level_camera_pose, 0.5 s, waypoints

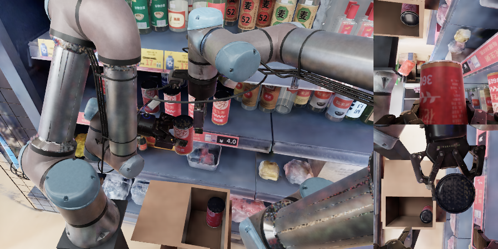R 43 500 557, 1 100 0, 16 -1 99, 88. L -4 587 587, 94 34 -3, 3 1 100, 66. Camera 373, 0 67 74, 100 0 0
R511625389501600500516499599088 L499647397594534497503501600066

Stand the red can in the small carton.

R511625389501600501516499599088 L506647393594534495506500600025
